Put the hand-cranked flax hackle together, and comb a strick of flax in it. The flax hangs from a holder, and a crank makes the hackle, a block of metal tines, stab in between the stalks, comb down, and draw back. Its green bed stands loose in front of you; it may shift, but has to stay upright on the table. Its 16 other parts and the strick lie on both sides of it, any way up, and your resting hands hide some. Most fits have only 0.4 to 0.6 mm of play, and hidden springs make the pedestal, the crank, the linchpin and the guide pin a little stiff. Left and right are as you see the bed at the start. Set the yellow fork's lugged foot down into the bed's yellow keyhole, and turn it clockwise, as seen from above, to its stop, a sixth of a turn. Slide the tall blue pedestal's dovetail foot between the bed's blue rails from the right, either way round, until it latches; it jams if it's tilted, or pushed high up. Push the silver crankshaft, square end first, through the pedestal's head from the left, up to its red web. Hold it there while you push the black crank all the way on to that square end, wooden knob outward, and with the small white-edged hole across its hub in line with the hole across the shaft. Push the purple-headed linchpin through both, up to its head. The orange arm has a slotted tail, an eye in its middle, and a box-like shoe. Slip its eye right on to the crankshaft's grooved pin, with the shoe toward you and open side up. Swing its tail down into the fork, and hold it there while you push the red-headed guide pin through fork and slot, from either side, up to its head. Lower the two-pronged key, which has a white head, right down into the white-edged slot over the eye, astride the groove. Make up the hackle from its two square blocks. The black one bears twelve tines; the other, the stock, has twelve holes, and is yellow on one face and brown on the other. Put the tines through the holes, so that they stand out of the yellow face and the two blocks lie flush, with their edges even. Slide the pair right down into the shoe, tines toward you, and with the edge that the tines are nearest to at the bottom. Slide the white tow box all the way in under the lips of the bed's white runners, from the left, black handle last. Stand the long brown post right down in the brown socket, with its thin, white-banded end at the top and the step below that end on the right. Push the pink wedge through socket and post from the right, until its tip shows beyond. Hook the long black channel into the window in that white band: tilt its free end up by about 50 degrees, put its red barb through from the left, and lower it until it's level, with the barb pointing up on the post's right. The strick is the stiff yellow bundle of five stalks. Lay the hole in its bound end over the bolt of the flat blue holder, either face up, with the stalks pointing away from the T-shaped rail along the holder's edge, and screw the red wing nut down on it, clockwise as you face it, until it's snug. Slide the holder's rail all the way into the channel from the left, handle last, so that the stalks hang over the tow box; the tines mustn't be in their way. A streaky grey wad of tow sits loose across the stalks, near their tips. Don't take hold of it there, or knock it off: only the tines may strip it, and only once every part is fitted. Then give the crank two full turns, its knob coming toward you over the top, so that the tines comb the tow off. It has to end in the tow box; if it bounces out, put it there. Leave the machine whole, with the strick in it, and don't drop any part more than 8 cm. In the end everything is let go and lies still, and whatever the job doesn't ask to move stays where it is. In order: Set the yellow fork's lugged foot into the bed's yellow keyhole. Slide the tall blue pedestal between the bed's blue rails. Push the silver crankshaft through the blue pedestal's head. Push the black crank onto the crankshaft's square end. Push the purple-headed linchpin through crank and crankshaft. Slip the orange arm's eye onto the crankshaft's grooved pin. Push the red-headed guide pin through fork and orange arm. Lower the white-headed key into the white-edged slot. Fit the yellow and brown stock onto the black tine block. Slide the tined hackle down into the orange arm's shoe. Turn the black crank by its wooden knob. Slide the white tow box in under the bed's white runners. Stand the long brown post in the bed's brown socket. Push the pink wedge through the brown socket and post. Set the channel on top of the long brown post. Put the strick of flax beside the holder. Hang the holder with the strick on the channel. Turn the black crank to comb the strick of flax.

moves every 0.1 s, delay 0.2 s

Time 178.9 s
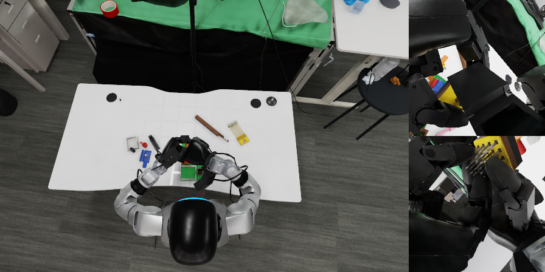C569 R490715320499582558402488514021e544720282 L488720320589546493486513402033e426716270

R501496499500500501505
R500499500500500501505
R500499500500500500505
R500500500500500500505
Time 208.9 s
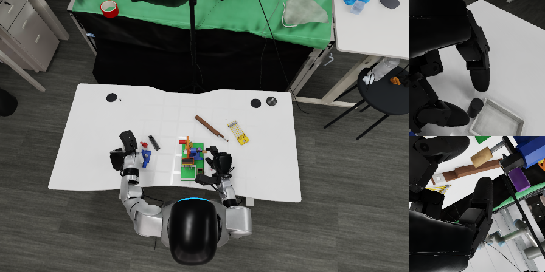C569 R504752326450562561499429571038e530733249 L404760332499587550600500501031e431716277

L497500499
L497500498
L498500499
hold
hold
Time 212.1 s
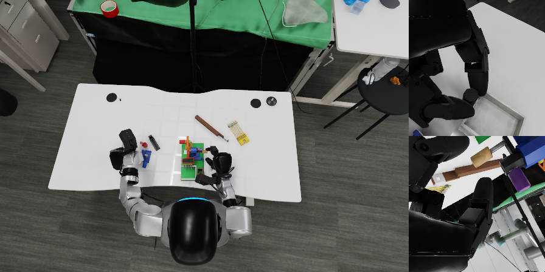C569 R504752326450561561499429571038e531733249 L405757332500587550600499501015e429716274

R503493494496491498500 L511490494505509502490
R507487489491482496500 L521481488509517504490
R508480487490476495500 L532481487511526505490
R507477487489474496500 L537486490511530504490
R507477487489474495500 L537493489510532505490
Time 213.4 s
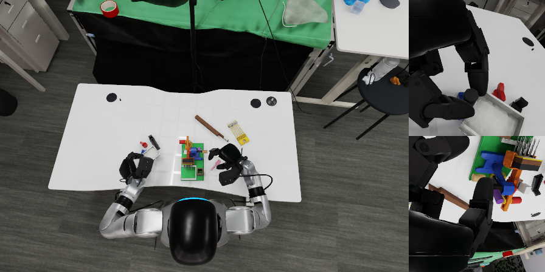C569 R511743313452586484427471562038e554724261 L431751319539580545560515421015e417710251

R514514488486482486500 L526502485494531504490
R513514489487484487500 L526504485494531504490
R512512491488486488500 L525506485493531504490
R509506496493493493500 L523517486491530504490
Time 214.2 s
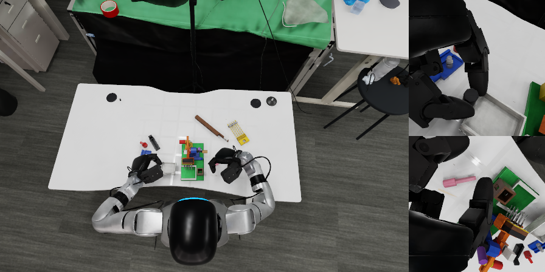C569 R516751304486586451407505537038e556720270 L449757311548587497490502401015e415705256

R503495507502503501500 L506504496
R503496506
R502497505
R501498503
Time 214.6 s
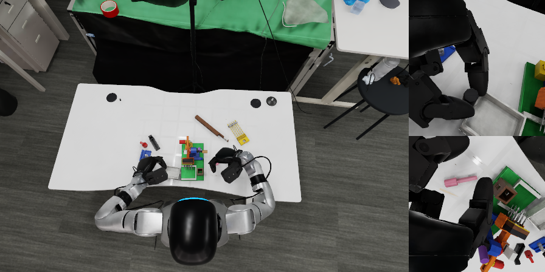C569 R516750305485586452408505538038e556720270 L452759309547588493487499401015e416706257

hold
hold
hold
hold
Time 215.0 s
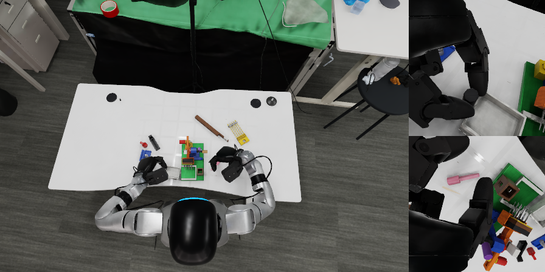C569 R517750306484587453408504539038e556719270 L452759309547588493487499401015e416707257

hold
L502500501
L504500502499501500490
L505500502
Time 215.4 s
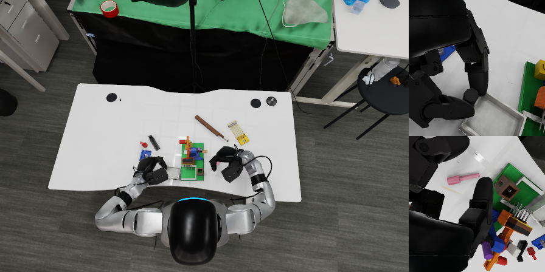C569 R517750306484587453408504539038e556719270 L452759309547588493487499401015e416707257

L506501501
L505504499
L504505499
L502505501
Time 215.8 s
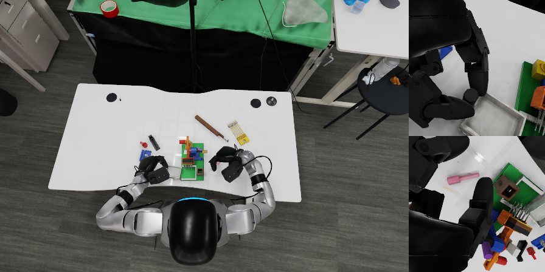C569 R517750306484587453408504539038e556719270 L454760310547588493487499401015e417708257

L500505503
L500503505
L500502506
L501501502499498500490
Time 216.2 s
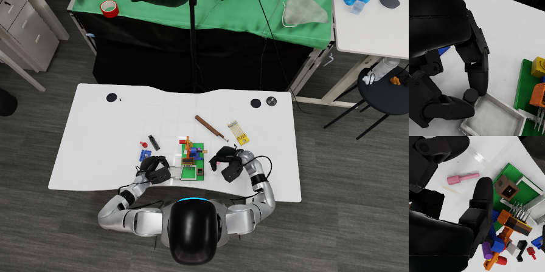C569 R517750306484587453408504539038e556719270 L454761311547588493487499401015e417709258

L503501500500496500490
L504499497500492500490
L504499494501491499490
L502498496501493499490
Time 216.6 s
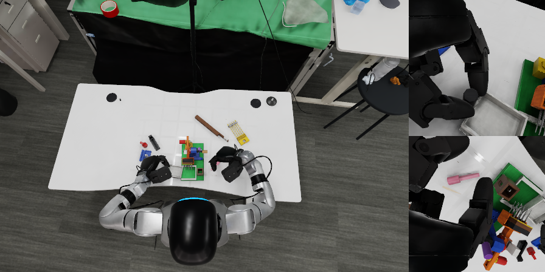C569 R517750306484587453408504539038e556719270 L455762310546589494491498400015e418710258

L502499496501493499490
L502499495500492499490
L502499495500493499490
L502499497500497499490
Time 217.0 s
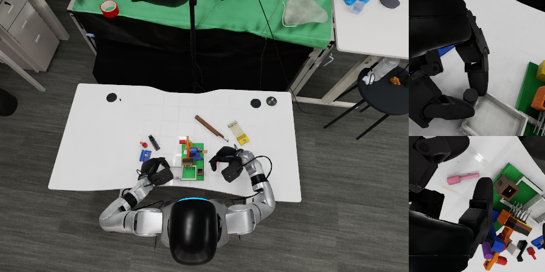C569 R517750306484587453408504539038e556719270 L455761309547589500501499400015e418711256

L502499499
L502500499
L502500499
L502500499
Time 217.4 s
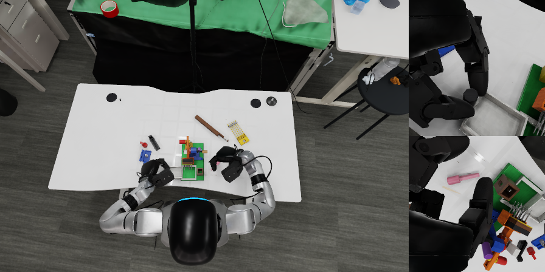C569 R517750306484587453408504539038e556719270 L455761308546589501504500400015e418711255

L502500499
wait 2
L504500499
L507500499
L509500499
L508500500
L507501500
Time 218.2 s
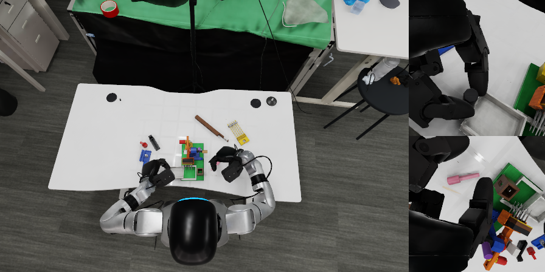C569 R517750306484587453408504539038e556719270 L457761308548588501503500400015e419712255

L506501500
L506501500
L506501500500499502490
L505501500
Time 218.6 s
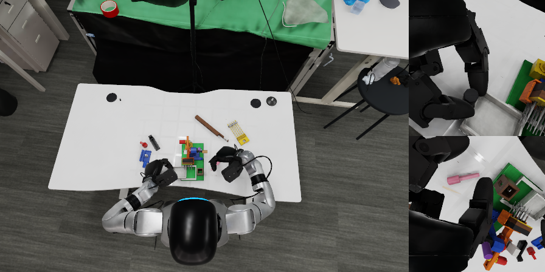C569 R517750306484587453408504539038e556719270 L460761308549587501504499400015e420713255

L505501500
L505501500
L506501500
L506500500
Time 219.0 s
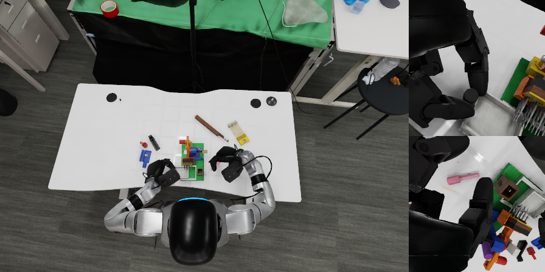C569 R517750306484587453408504539038e556719270 L463761308549587501505499400015e421715256

L506500500
L506500500
L507500500
L508500500
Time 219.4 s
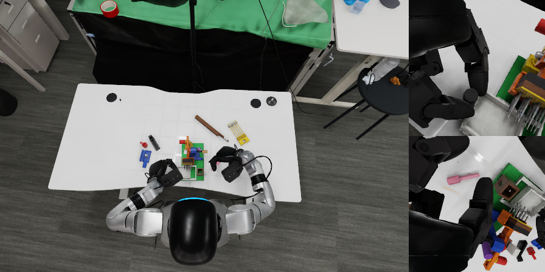C569 R517750306484587453408504539038e556719270 L465761308548588501505499400015e422716257

L507500500
L507500500500500500490
L508500500
L508500500
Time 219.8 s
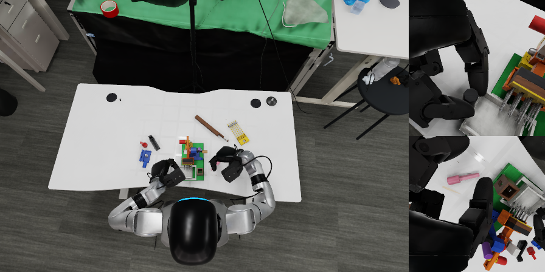C569 R517750306484587453408504539038e556719270 L467761308548588501505499400015e423717257

L508500500
L508500500
L507500500
L505500500
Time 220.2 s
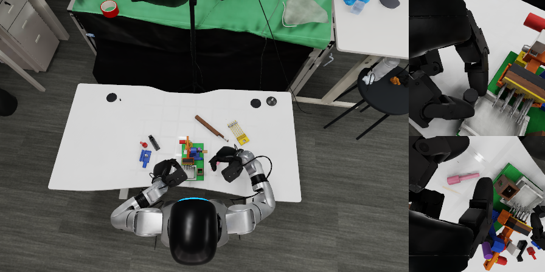C569 R517750306484587453408504539038e556719270 L470761308549587501506498400015e425719258

L503500500
L503499500
L503499499
L503499499
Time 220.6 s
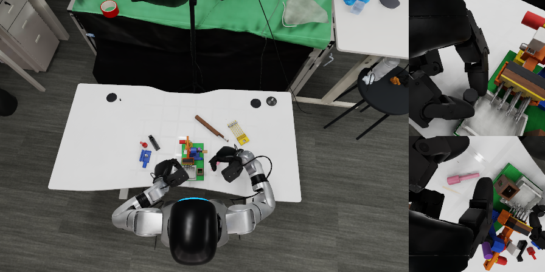C569 R517750306484587453408504539038e556719270 L470762308548588502506498400015e425719258

L503499499
L503500499
L503500499
L501500500
L499500500
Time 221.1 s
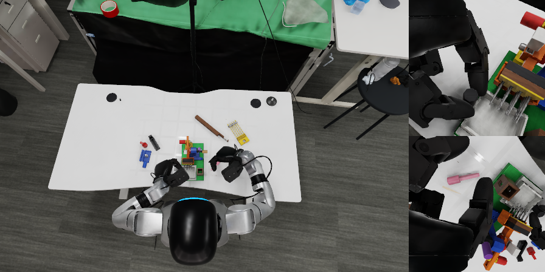C569 R517750306484587453408504539038e556719270 L470761308547588502506499400015e425719259

hold
hold
hold
hold
L500500500500500500534
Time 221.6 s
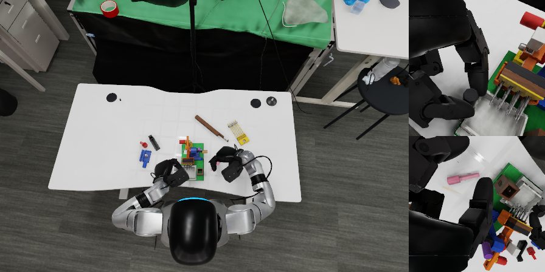C569 R517750306484587453408504539038e556719270 L470761308547588502505499400015e425719259

L500500500500499500534
L499500501500499500526
L495501501500498502517
L495502501500499502512
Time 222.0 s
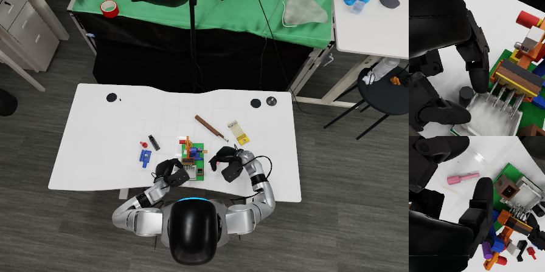C569 R517750306484587453408504539038e556719270 L471761308549587501504499400031e425719259

L496501501500499502509
L497501501500499501507
L498501501500499501506
L499500501500500500506
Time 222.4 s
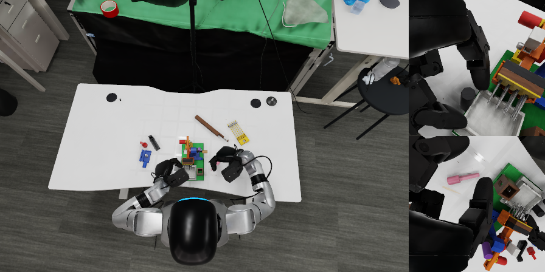C569 R517750306484587453408504539038e556719270 L470761308548588501505499400037e425719259

L500500500500500500505
L497494500500500500505
L494488500500500500505
L493485499500500500505
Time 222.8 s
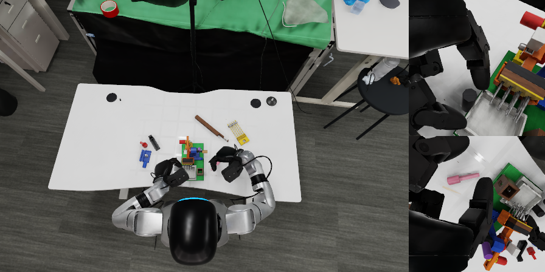C569 R517750306484587453408504539038e556719270 L470761308547588502506499400038e425718258

L495485498499500499505
L497491498499500499505
L499496499500500499505
L500499499500500499505
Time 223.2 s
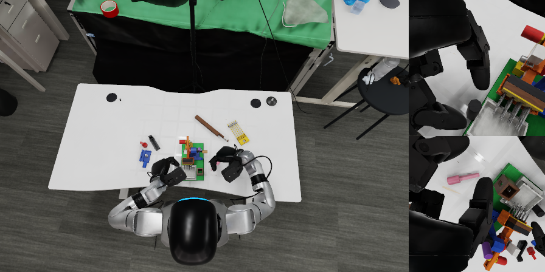C569 R517750306484587453408504539038e556719270 L467756308547588502506499400038e423717258

L501499499500501500505
L501499499500501500505
L501500499500501500505
L500500499500500500505
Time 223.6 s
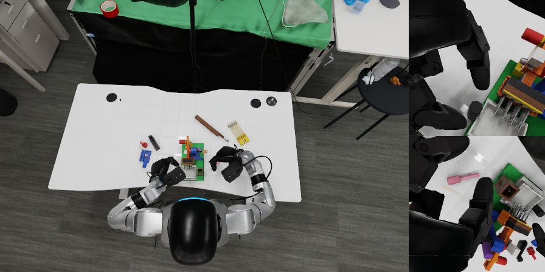C569 R517750306484587453408504539038e556719270 L467756308547588502506499400038e422716258

L500500500500500500505
R502500510500511500483 L500500500500500500505
R505500520501522499483 L500500500500500500505
R507500527501530498485 L500500500500500500505
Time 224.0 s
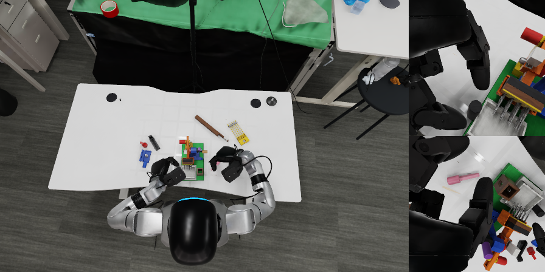C569 R517750307482586453409504542037e556720270 L467756308547588502506499400038e422716258

R507499530502532498492 L500500500500500500505
R506499531502533498500 L500500500500500500505
R507499531502533498500 L500500500500500500505
R508499531502533498500 L500500500500500500505
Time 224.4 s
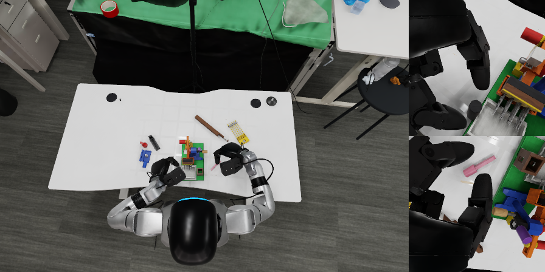C569 R519750316468587463431505572023e555721268 L467756308548588502506499400038e422716258

R509499531502533498500 L500500500500500500505
R509499531502533497500 L500500500500500500505
R509499530502533497500 L500500500500500500505
R510498531503532496500 L500500500500500500505
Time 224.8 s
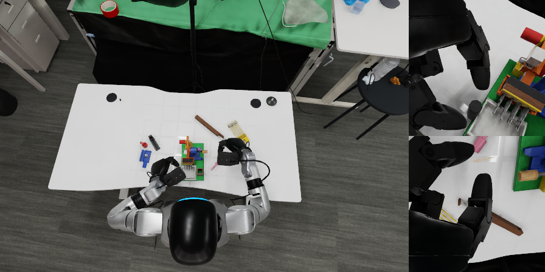C569 R521750326456588479464505593023e551724268 L467756308548588502506499400038e422716258

R510498531503532496500 L500500500500500500505
R510498531502532496500 L500500500500500500505
R509500530501532496500 L500500500500500500505
R510506529501533495500 L500500500500500500505
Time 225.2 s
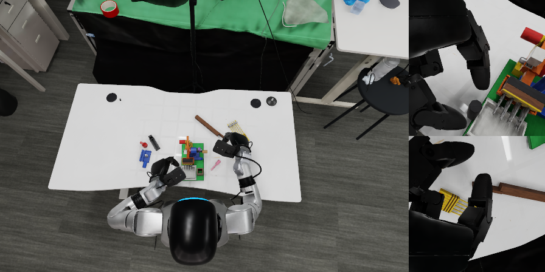C569 R523749337453588499503503600023e544727272 L467756308548588502506499400038e422716258

R510510528501533495500 L500500500500500500505
R509522524501528495500 L500500500500500500505
R509531521501523495500 L500500500500500500505
R506532516501516495500 L500500500500500500505
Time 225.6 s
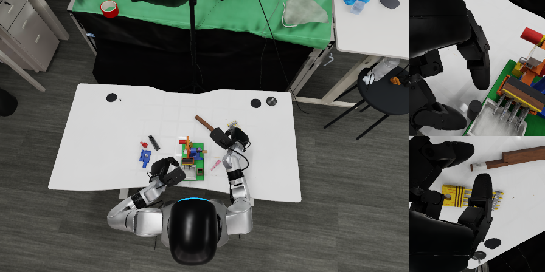C569 R526753346457589517541502591023e534726278 L467756308548588502506499400038e422716258

R502527513501511496500 L500500500500500500505
R500514509502504497500 L500500500500500500505
R497504506502500497500
R495496505502497497500
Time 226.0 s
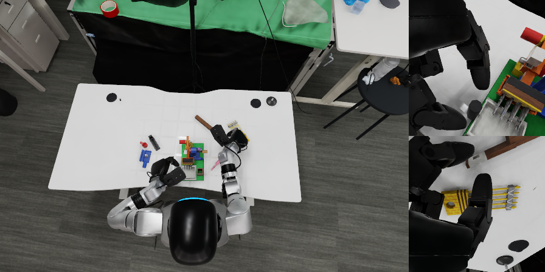C569 R528764350463590523558502582023e527725282 L467756308548588502506499400038e422716258

R494494505502497497500
R493493505502496497500
R493493505502496497500
R495495504502497498500
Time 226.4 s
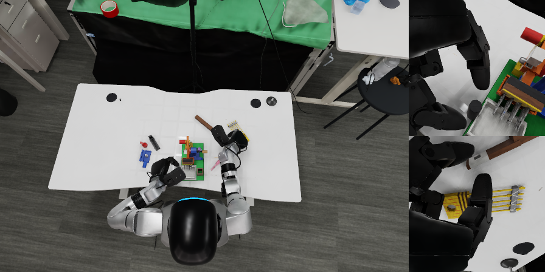C569 R528765350463590524558502581023e527724283 L467756308548588502506499400038e422716258

R498496503
R499497502
R499498501
hold
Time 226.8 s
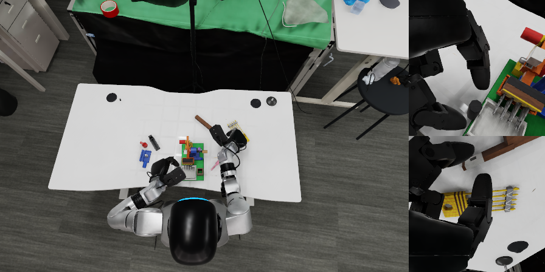C569 R527764351464590524556500583023e526724283 L467756308548588502506499400038e422716258

hold
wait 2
R498508502
R496515504
R494518504
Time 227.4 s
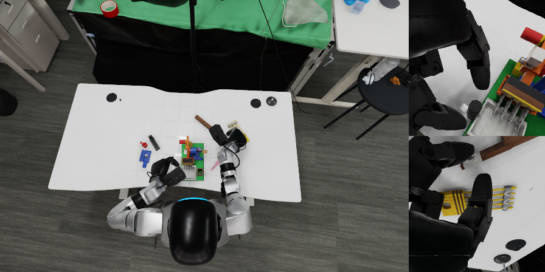C569 R527764351465590525556498583023e526724284 L467756308548588502506499400038e422716258

R495518501
R497512500498501501478
R499507499499501500478
R500503498499501500488
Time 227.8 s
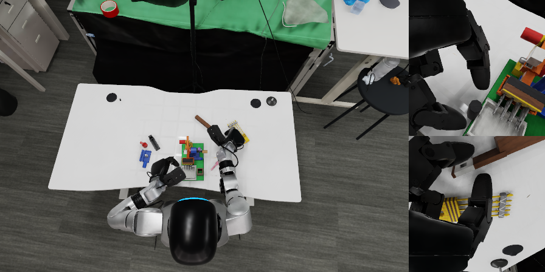C569 R525768353465590525555498583014e525721286 L467756308548588502506499400038e422716258

R500502499
R500502498
R500502498
R510501489499500501499
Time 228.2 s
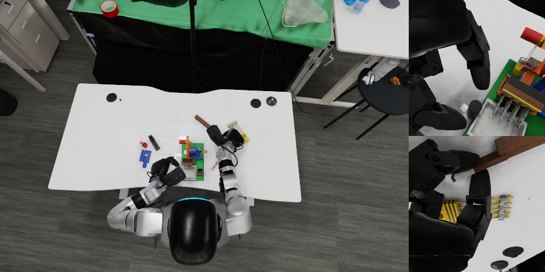C569 R525769353466591525556498583005e525722286 L467756308548588502506499400038e422716258

R519500480499499501499
R526498474500498500499
R529498473499498498499
R528498473499497499499
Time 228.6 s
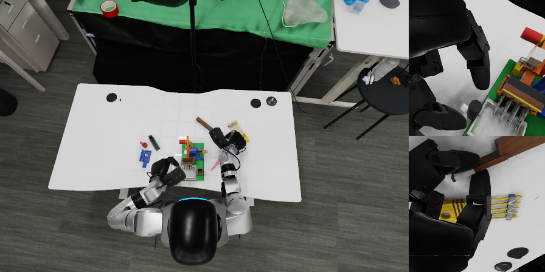C569 R530769347463590525555499584005e528726280 L467756308548588502506499400038e422716258

R527499474500497499499
R527499474
R527500474500498500499
R528500474500498500499
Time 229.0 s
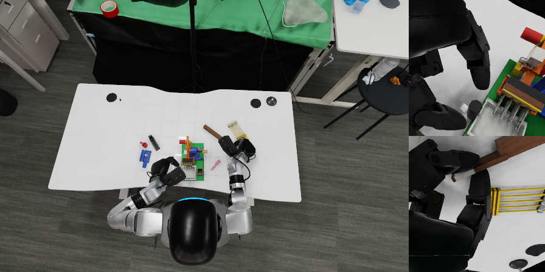C569 R539769338464590523551499586005e535730269 L467756308548588502506499400038e422716258

R528500474
R519500482
R517500485500500500499
R518501485500499500499
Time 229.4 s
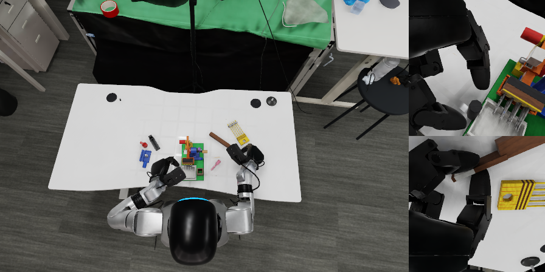C569 R548769330463591522549499587005e541731261 L467756308548588502506499400039e422716258

R516501487
R510500492
R507501495
R507501496499502500526
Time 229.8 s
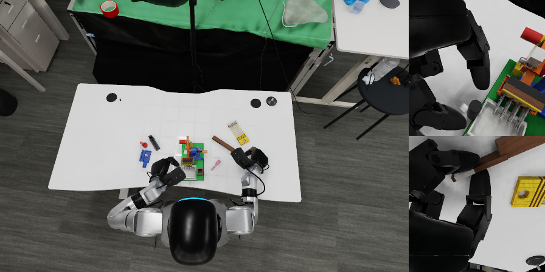C569 R551769327463590521547499588005e543731258 L467756308548588502506499400039e422716258

R507501496499502500526
R507501496499502500518
R505501497499501500513
R503500498500501500509
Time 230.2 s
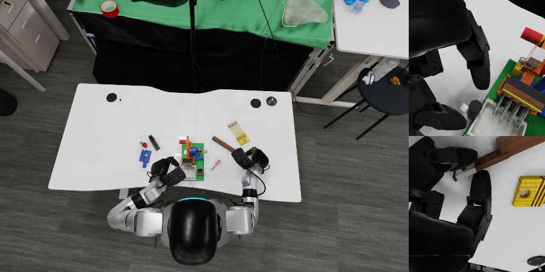C569 R552769326463590521548499588015e543731258 L467756308548588502506499400039e422716258

R502500499500501500507
R501500500500500500506
R500500501500500500506
R500500500500500500505
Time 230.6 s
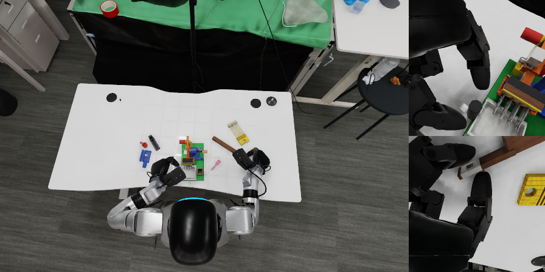C569 R552769326463591521548500587019e543731257 L467756308548588502506499400039e422716258

R500491500500500500505
R500482501500500500505
R500478500500500499505
R501481499500500499505
R500489499500500499505
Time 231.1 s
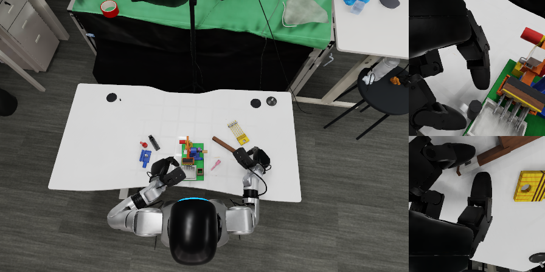C569 R552764326462590521549500587020e544730257 L467756308548588502506499400039e422716258

R500495499500500499505
R501500499499500499505
R501501499499500499505
R501501499499500499505
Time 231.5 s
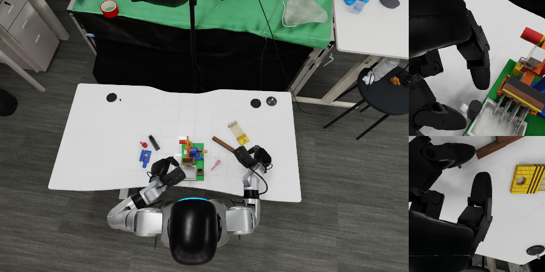C569 R552761326462590522548499587020e544730257 L467756308548588502506499400039e422716258

R490495506495502493506
R478489513492504487506
R467489520489506482507
R463495521487507479507
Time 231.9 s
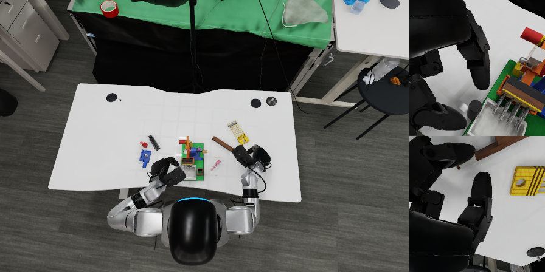C569 R549760329468593518550500587021e542730262 L467756308548588502506499400039e422716258

R468507517487507479506
R474516513488506480505
R481518509490505483505
R485515509492503486505
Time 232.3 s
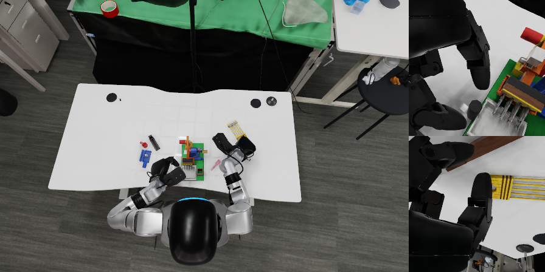C569 R535760336490599507556500583022e532728276 L467756308548588502506499400039e422716258

R493508505495502490505
R497504502497501495505
R499500501500499498505
R497498503501499500505
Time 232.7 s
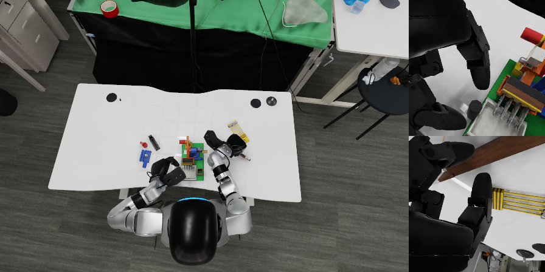C569 R532764338502600499559500581022e524725282 L467756308548588502506499400039e422716258

R496497503501498500505
R496497503501499499505
R496497503501498499505
R498498502501499499505
